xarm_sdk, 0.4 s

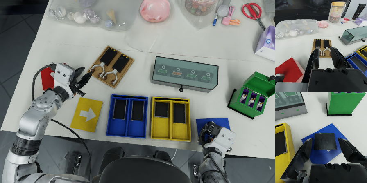R 227 -250 26, 76 -29 -58, -35 -93 0, 67. L 335 228 148, 87 -35 -35, -37 -93 1, 27. Camera 94 17 692, 34 5 -94, 15 -99 0
right.set_servo_cartesian([227.3, -249.6, 26.0, -179.9, -54.8, -20.8])
right.set_gripper_position(668)
left.set_servo_cartesian([335.2, 227.9, 147.6, 177.6, -69.6, -19.3])
left.set_gripper_position(268)

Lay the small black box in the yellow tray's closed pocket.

right.set_servo_cartesian([230.8, -249.3, 23.3, -179.6, -55.1, -21.2])
right.set_gripper_position(679)
left.set_servo_cartesian([335.2, 227.9, 147.6, 177.7, -69.5, -19.4])
left.set_gripper_position(274)
